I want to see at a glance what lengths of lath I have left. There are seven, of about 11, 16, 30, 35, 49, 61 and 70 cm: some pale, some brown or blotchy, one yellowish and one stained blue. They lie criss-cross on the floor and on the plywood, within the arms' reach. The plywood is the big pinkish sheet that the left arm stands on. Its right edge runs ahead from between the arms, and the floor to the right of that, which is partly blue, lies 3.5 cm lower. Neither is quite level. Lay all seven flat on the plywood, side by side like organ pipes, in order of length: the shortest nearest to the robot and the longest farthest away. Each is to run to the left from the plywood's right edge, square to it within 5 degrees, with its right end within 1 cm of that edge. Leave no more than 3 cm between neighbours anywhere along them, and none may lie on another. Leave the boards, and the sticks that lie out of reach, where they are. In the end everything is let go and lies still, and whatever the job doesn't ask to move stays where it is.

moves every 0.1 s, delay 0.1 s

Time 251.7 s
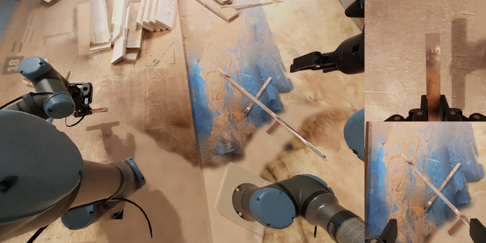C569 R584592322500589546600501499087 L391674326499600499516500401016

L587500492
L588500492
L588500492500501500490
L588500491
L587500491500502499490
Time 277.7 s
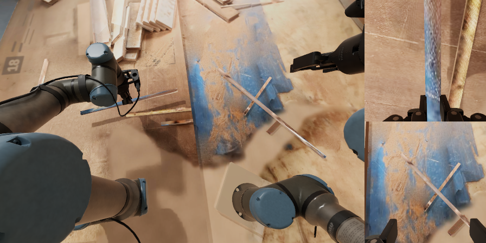C569 R584592322500589546600501499087 L436677342502600500520500402018

L530519500500510500490
L517514499500505500490
L504507500
L502504499
hold
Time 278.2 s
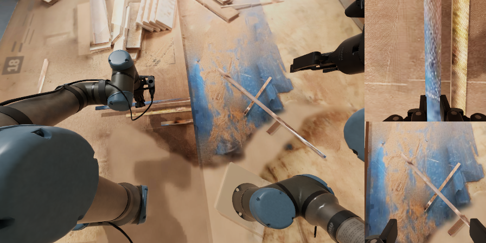C569 R584592322500589546600501499087 L444682342502600500511500401018

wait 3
L501502500
L501503500
L501508500
L501512500
L501515500
L500515500
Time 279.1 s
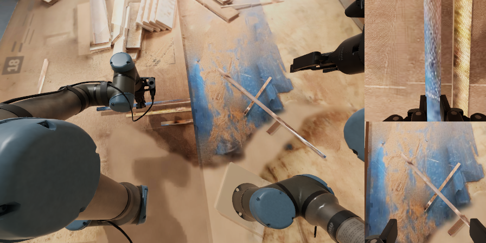C569 R584592322500589546600501499087 L445686342502600500511500401018

L500511500
L500507500
L500502500500500500514
L500501500499500500507
L500501500499500500507
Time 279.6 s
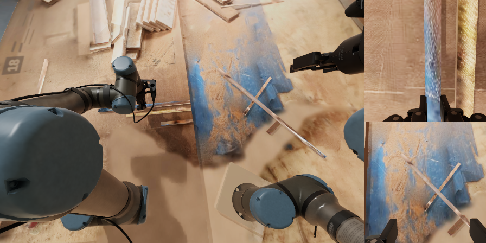C569 R584592322500589546600501499087 L445689342502600500511500401025

hold
hold
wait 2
L500497499
L500494499
L498482500
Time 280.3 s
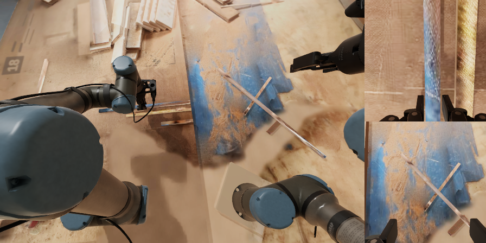C569 R584592322500589546600501499087 L445688342502600499511499401025

L495472502501501500500
L480470503501506500523
L465475503501510500523
L442486504501517500522
L428492505501520500509
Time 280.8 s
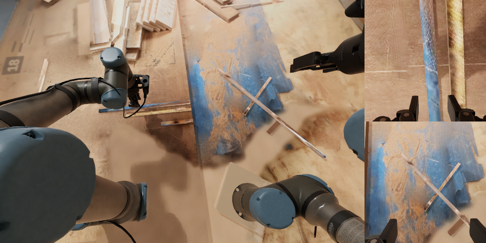C569 R584592322500589546600501499087 L434678343502600500499500400048

L416498505501524500500
L413498506501525500500
L412499505501526500500
L412499506500525500500
L412500505500525500500
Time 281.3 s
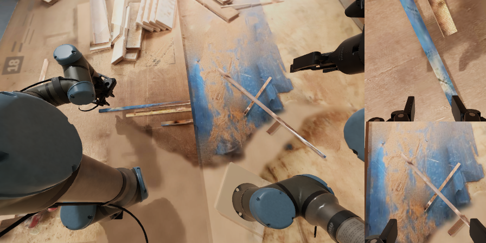C569 R584592322500589546600501499087 L395678345502600500461501408048

L411500506500525500500
L412500505501526500500
L412500506501525500500
L412500505501525500500
L411500505500525500500
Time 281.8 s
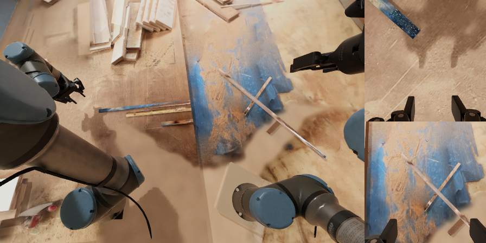C569 R584592322500589546600501499087 L355678347502600500428501430048

L411500504500526500500
L411500505500526500500
L412501505501525500500
L412501505501525500500
L418504504501524500500
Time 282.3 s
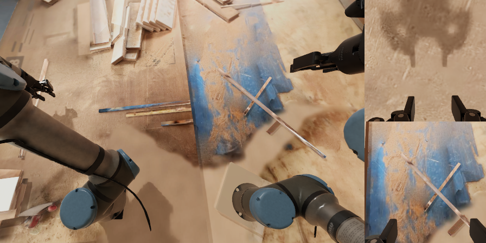C569 R584592322500589546600501499087 L311678349502600500405502468048

L424506504500522500500
L445508503500516500500
L461508502500511500500
L483506500500505500500
L491503499
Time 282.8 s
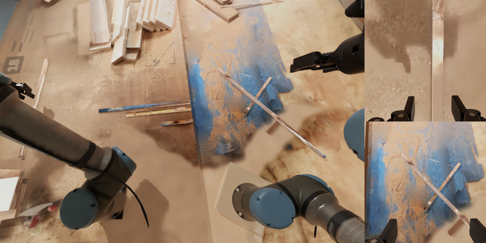C569 R584592322500589546600501499087 L291681350502600500401502488048

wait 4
L499502499
L500505500
L500514500
L500522499
L500528499
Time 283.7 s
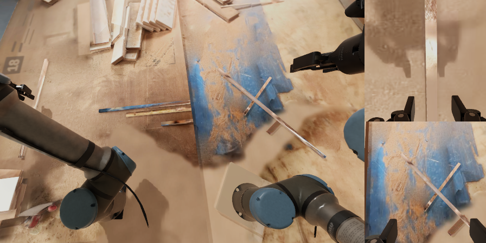C569 R584592322500589546600501499087 L291686350502600500401502488048

L500528499
L500520500
L500512500
L500504500500500499460
L500501500500500499460
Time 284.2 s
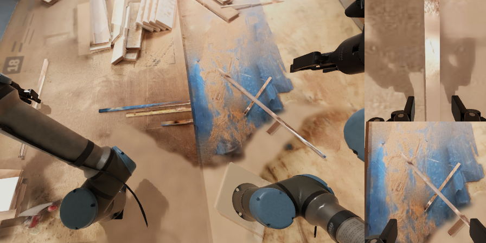C569 R584592322500589546600501499087 L291693350502600500401502488046

L500498500500500499460
L500496500500500500469
L500497500500500500483
L500497500500500501483
L500498500501500501483
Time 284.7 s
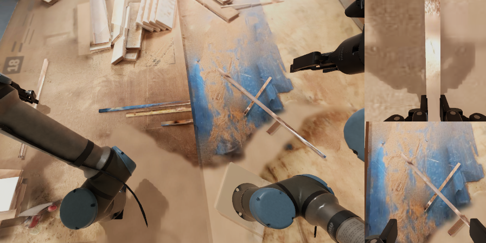C569 R584592322500589546600501499087 L291693349503600500401503488017

L500498501
L500498501
L499498501
L499498500
hold
hold
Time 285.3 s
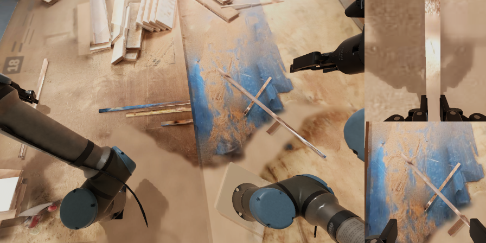C569 R584592322500589546600501499087 L291692349502600500401502488017

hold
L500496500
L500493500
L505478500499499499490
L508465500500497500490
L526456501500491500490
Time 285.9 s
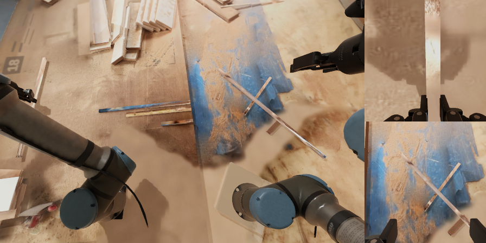C569 R584592322500589546600501499087 L292686349503600500401503487017

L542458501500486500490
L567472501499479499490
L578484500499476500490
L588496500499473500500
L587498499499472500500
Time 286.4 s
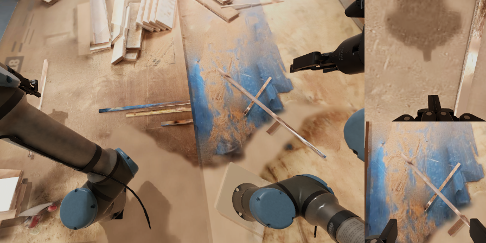C569 R584592322500589546600501499087 L320674350502600500410502457000

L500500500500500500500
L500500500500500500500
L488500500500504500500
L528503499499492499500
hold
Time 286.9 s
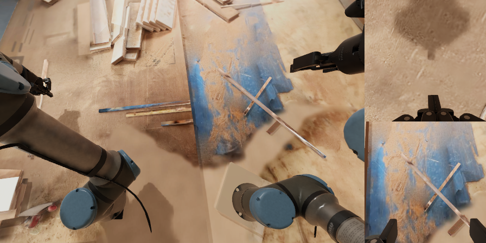C569 R584592322500589546600501499087 L328673350502600500414502449000

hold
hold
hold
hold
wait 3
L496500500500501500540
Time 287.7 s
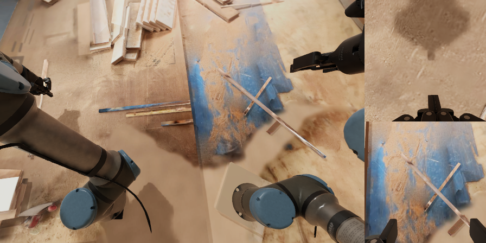C569 R584592322500589546600501499087 L328674350503600500414502449000

L492500500500502500540
L474500500501508500540
L458501500501513500535
L440507500501519500522
L433512500500520500510
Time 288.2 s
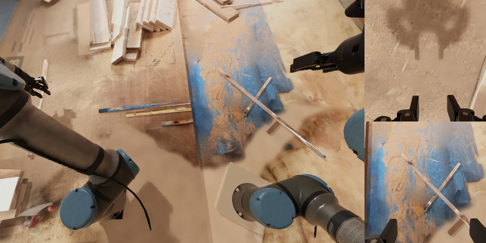C569 R584592322500589546600501499087 L315674350503600500408503462048

L441516499500518500500
L453517500500514500500
L475514499500508500500
L486510500500504500500
L497504499
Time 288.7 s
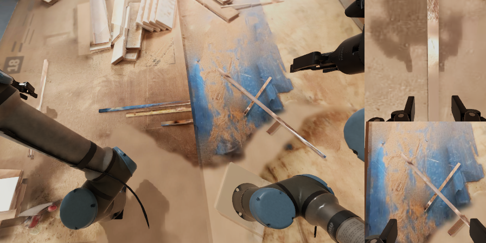C569 R584592322500589546600501499087 L297680350503600500402503481048

L498502499
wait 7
L500501500
L500504500
L500513499
L501523499
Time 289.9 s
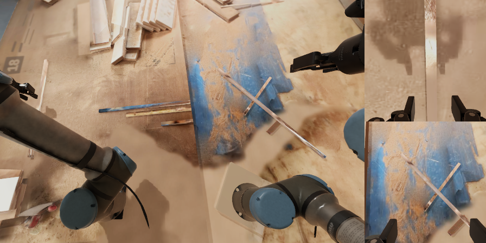C569 R584592322500589546600501499087 L296682350502600500402502481048

L501529499
L500529500
L500521500
L501514500
L501506499500500500460
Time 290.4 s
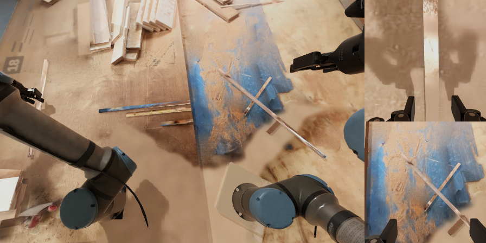C569 R584592322500589546600501499087 L296692350502600500402502481048

L501503500500500500460
L500500500500500500460
L500497500500500500469
L500497500500500500483
L500498500500500500483
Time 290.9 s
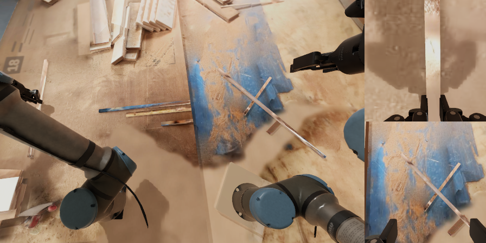C569 R584592322500589546600501499087 L297692349502600500402502481016

L500499500500500500483
hold
L500496501
L500493501
L501479501500499500490
L503467500
L511458500500496500490
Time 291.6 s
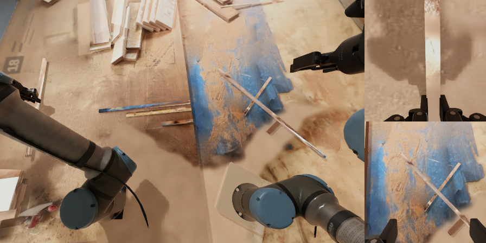C569 R584592322500589546600501499087 L297686349503600500402503480016

L519458501500494500490
L534470501500489500490
L545482501500486500490
L561494500500481500490
L569497501500479500490
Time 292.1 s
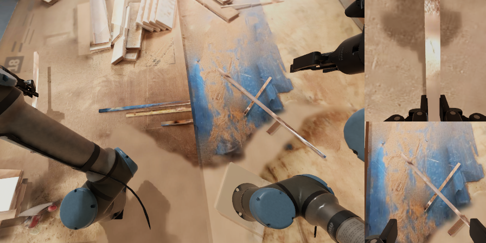C569 R584592322500589546600501499087 L316674349502600500409502460016

L577500500499476500490
L579500501499475500490
L580500500499475501490
L580500500500475500490
L580500500500475500490
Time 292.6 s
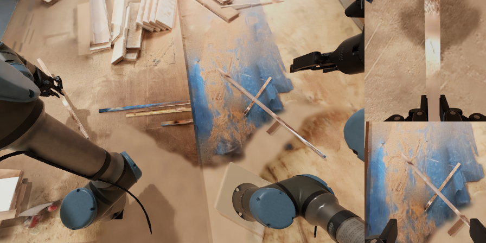C569 R584592322500589546600501499087 L348674350502600500428501431016

L580500500500474500490
L580501500499475500490
L580501500499475500490
L580500500499475500490
L581500500500474500490
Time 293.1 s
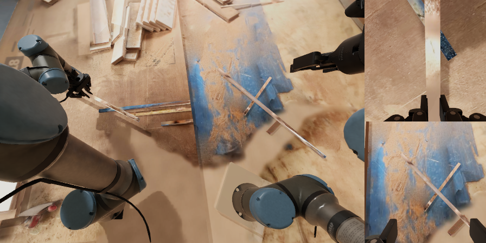C569 R584592322500589546600501499087 L384674350502600500461501408016

L579500500500475500490
L578501500500475500490
L571503500499478500490
L565505499499479500490
L551512499499484500490
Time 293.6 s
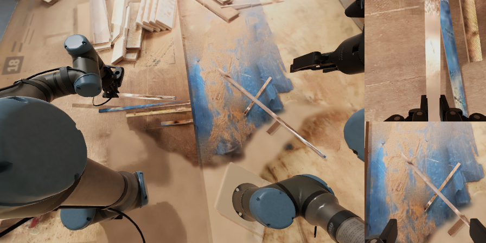C569 R584592322500589546600501499087 L417674350502600500498500400016

L541518499500487500490
L524522499500493500490
L515520499500496500490
L506514500
L504508499
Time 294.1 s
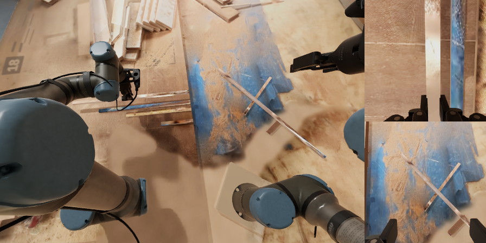C569 R584592322500589546600501499087 L429682350502600501511500401016

L501503499
L501502499
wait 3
L500503500
L500504500
L500508499
L500512499
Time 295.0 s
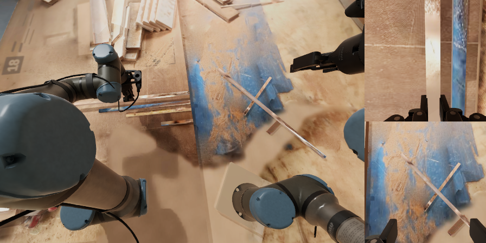C569 R584592322500589546600501499087 L429683350502600500511500401016

L500516499
L500516500
L500511500
L500507500
L500503500500500500514
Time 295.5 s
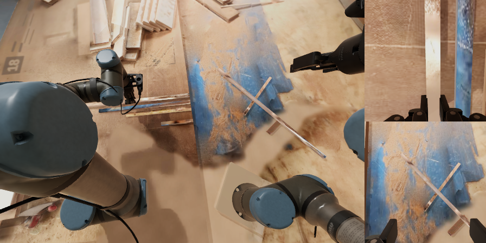C569 R584592322500589546600501499087 L429689350502600500511500401016

L500502500500500500507
L500500500500500500507
hold
hold
hold
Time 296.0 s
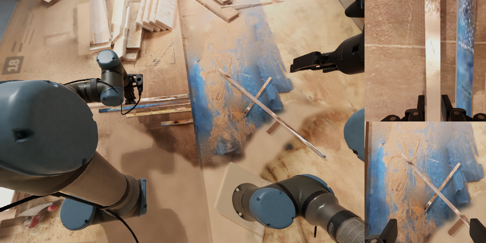C569 R584592322500589546600501499087 L429689350502600500511500401023

hold
R501502500500502501460 L500498500
R501505501499503502460 L500495500
R505517504497512506460 L497482499
R507528506496520509475 L493469499
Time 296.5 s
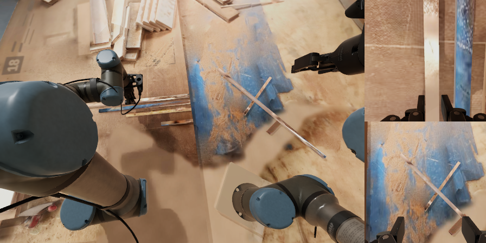C569 R584593322500589545600503495057 L429688350502600500510500401023

R513545509493532514490 L477454496
R515554511492539517500 L464447494
R517562513491545518500 L445441489
R516562513491546517500 L436441487500500501500
R517563513491546515500 L427441484
